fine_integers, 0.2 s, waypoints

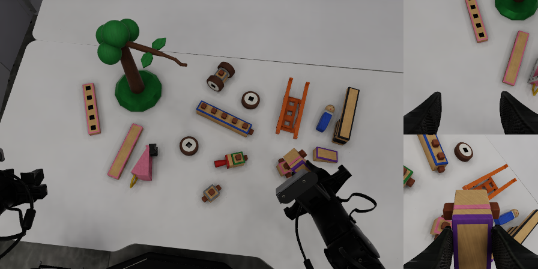R 306 -211 189, 74 19 -65, 60 -61 51, 31. L 200 334 256, 57 8 -82, 14 -99 0, 49. Camera 108 -23 870, 34 5 -94, 15 -99 0
30554,-21141,18919,23679,12643,12042,3084,20013,33447,25641,-29487,-2034,-9332,4947

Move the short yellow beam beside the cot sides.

31307,-17209,21356,19496,16431,13153,1908,20562,32272,25574,-29973,-2020,-9433,4242
